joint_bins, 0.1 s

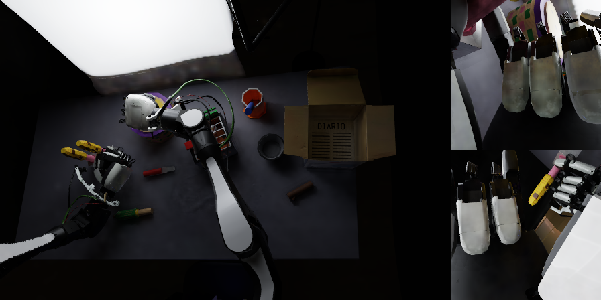R joints -16 -116 133 -80 47 -15, 602 136 127, -8 41 -91, -22 -89 -39, 90, tips 35 132 69, 39 13 77, 22 73 5, 37 71 -9, 48 71 -25. L joints 70 -65 71 -15 -63 155, 505 322 70, 59 43 -68, 59 -81 0, 16, tips 44 -92 68, 44 -48 71, 22 -72 11, 34 -72 -3, 47 -70 -18. Camera 312 -245 867, 22 19 -96, 0 -98 -20

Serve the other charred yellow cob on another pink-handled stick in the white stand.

128 128 128 128 128 128 255 128 128 128 128 128 128 128 128 128 128 128 128 128 128 128 128 128 128 128 128 128 0 128 128 128 128 128 128 128 128 128 128 128 128 128 128 128
